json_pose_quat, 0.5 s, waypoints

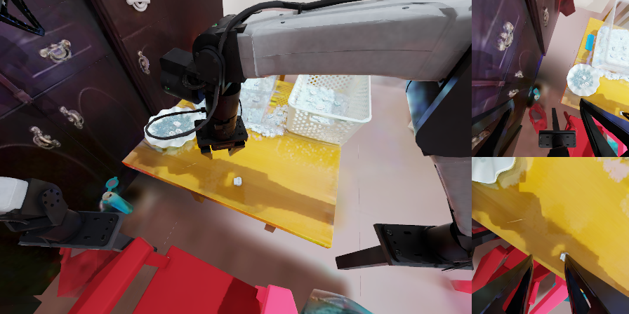R 174 64 84, 5 14 -99, 30 -95 -12, 47. L 280 445 318, 50 2 -87, 0 -100 -2, 98. Camera -83 0 424, 59 6 -81, 5 -100 -3
{"right": {"position": [0.174, 0.064, 0.084], "rotation": [0.065, -0.986, -0.151, -0.038], "gripper": 0.047}, "left": {"position": [0.280, 0.445, 0.318], "rotation": [0.009, -0.966, 0.000, -0.258], "gripper": 0.098}}

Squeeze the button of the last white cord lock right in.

{"right": {"position": [0.141, 0.023, 0.070], "rotation": [0.002, -0.999, -0.050, 0.003], "gripper": 0.048}}
